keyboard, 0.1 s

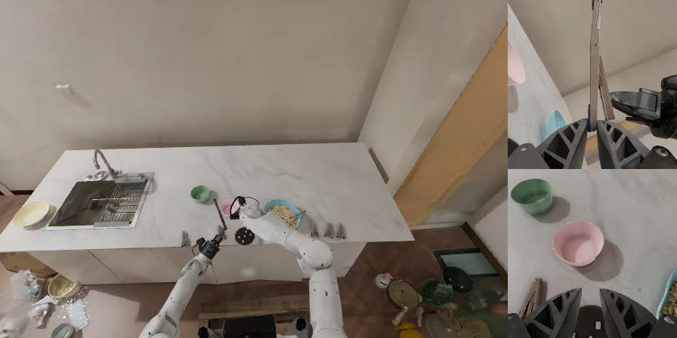R -83 1069 724, -23 77 60, 94 1 35, 16. L -164 1118 644, 56 -23 79, 17 -90 -39, 7. Camera 1250, -1 72 69, 100 2 0

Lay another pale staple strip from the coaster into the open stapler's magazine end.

R> d2 f11 s4 k1 x1 L> a3 x7
